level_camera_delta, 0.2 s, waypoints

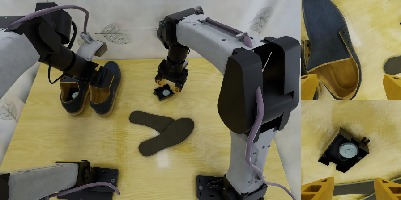R 52 495 277, -11 97 -21, 89 0 -46, 46. L -190 407 269, 22 94 24, 90 -10 -42, 75. Camera 562, -4 91 41, 100 4 0

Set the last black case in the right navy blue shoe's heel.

R546415483528501497500 L575535489513535484500
